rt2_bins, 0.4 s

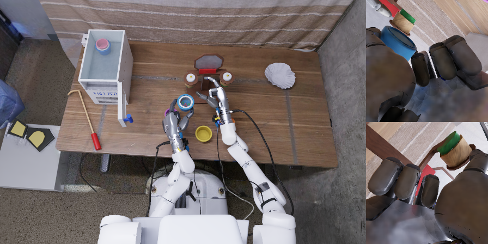R 653 -43 190, 44 90 -2, -90 44 -1, 77, tips -59 -121 234, -61 -210 235, -22 -142 136, 2 -144 130, 17 -149 127. L 540 34 212, 79 -55 -27, 56 83 -1, 59, tips -78 136 216, -80 209 217, -40 149 120, -16 154 117, 1 158 112. Camera 50 49 1221, 38 0 -93, 2 -100 1

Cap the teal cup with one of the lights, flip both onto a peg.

0 129 128 129 129 127 126 42 128 128 128 128 128 128 128 128 128 128 128 128 128 128 128 128 128 128 128 128 128 139 128 128 128 128 128 128 128 128 128 128 128 128 128 128 128
